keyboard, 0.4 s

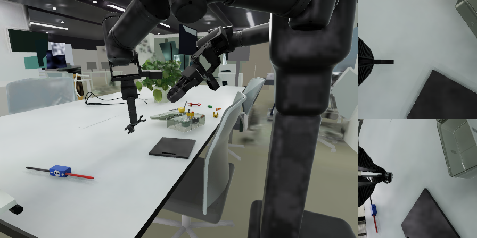R -30 135 775, -69 69 -22, 42 13 -90, 17. L -173 216 727, 5 99 13, 25 11 -96, 6. Camera 297, 0 28 96, 100 1 0

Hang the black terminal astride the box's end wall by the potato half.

R> f1 s4 x1 L> d33 r11 w8 i3 q2 l8 x6
